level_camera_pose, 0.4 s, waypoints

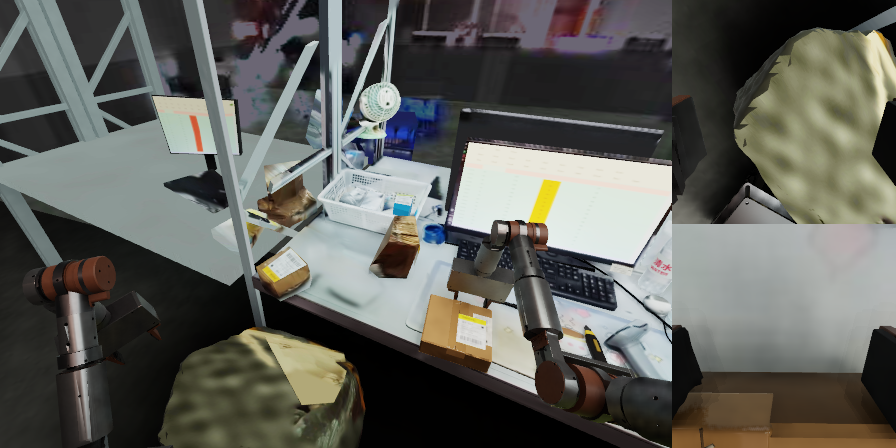R 373 679 631, 8 97 21, 93 1 -37, 72. L -442 612 441, 1 95 31, 76 -21 61, 72. Base. Camera 721, 0 55 83, 100 1 0
R593670408508597521593501463072 L389653360501595531576479561072 B500500500

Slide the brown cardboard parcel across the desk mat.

R593670402509598519590500456072
